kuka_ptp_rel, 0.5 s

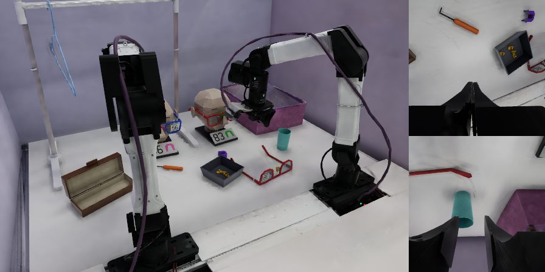R joints 29 99 80 -68 4 -67, 292 -196 132, 7 -4 -100, 99 11 6, 29. L joints -10 86 81 -59 19 -11, 306 192 208, 34 -40 -85, -13 -92 38, 0. Camera -466 417 610, 78 -39 -49, -45 -89 1

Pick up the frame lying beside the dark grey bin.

R: PTP_REL {A1 4.64, A2 -8.86, A3 -12.94, A4 1.57, A5 -1.31, A6 3.25}
R: GRIP(30.3)
